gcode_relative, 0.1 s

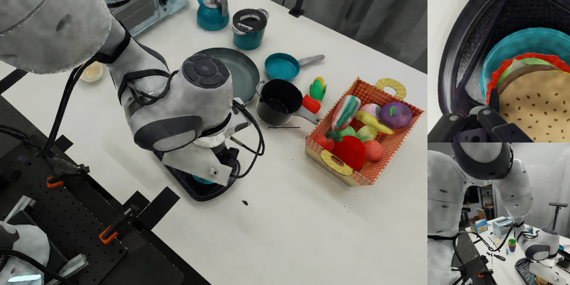R 437 -165 43, 0 1 -100, -33 94 1, 64. Camera 233 -360 691, 35 30 -89, 64 -77 -1

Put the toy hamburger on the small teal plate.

G91 G1 X-0.3 Y0.1 Z-0.2 A0.0 B0.0 C0.0 S88.4
